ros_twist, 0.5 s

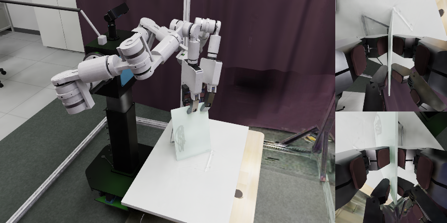R 455 -57 251, -2 1 -100, -66 75 2, 14. L 515 -10 242, -2 -38 -93, 65 -71 27, 13. Camera 787 -1302 1131, -28 78 -56, 94 34 0

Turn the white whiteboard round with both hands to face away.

right_twist: {linear: {x: 0.028, y: -0.043, z: 0.001}, angular: {x: -0.01, y: 0.00, z: 0.66}}
right_gripper: {position: 0.013}
left_twist: {linear: {x: -0.017, y: -0.009, z: 0.005}, angular: {x: -0.10, y: 0.31, z: 0.58}}
left_gripper: {position: 0.013}
